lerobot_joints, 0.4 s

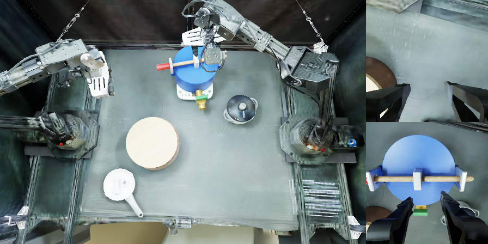R joints -33 28 -37 1 98 -133, 271 -46 208, 0 1 -100, 20 -98 -1, 41. L joints 34 -25 30 0 84 -160, 130 274 194, 0 1 -100, 98 21 0, 42. Camera -211 12 924, 29 1 -96, 2 -100 0
{"right_j1.pos": -33.4, "right_j2.pos": 27.6, "right_j3.pos": -37.4, "right_j4.pos": 1.3, "right_j5.pos": 97.9, "right_j6.pos": -133.4, "right_grip.pos": 65, "left_j1.pos": 34.4, "left_j2.pos": -24.6, "left_j3.pos": 29.9, "left_j4.pos": 0.4, "left_j5.pos": 83.6, "left_j6.pos": -159.5, "left_grip.pos": 67}

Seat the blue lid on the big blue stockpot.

{"right_j1.pos": -33.2, "right_j2.pos": 32.9, "right_j3.pos": -41.0, "right_j4.pos": 1.1, "right_j5.pos": 97.4, "right_j6.pos": -133.0, "right_grip.pos": 67, "left_j1.pos": 34.4, "left_j2.pos": -24.6, "left_j3.pos": 29.9, "left_j4.pos": 0.4, "left_j5.pos": 83.6, "left_j6.pos": -159.5, "left_grip.pos": 69}
